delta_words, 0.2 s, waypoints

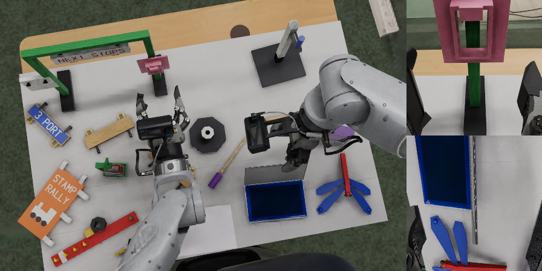R 166 1044 144, -30 90 -32, -8 31 95, 76. L -94 1040 269, -19 0 98, 98 1 19, 66. Camera 1186, 0 99 17, 100 0 0

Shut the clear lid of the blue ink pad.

R left 7 near 1 tipnear 1 ccw 2 tipright 3 close 1 L right 0 tipaway 0 open 1
